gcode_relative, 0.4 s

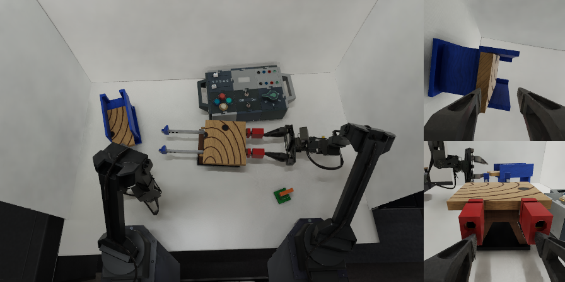R 352 -180 94, 8 100 -1, 100 -8 1, 66. L 341 331 124, 83 54 -16, 10 14 99, 40. Camera -20 32 1017, 39 -1 -92, -4 -100 -1

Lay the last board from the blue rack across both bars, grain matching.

T1 G91 G1 X0.0 Y0.0 Z0.0 A0.0 B0.0 C0.0 S66.9
T2 G91 G1 X0.6 Y-1.8 Z-11.4 A1.8 B-0.6 C0.5 S39.7
